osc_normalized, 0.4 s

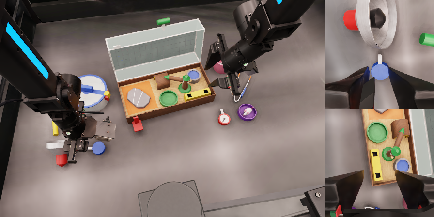R 396 -188 159, 23 39 -89, 97 -9 21, 51. L 327 198 59, -2 2 -100, 97 -24 -2, 30. Camera 32 38 713, 47 -11 -88, -24 -97 0

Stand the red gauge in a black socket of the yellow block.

[-0.251, -0.168, -0.035, -0.355, -0.244, 0.120, -0.24, 0.000, 0.000, 0.000, 0.000, 0.000, 0.000, 0.27]
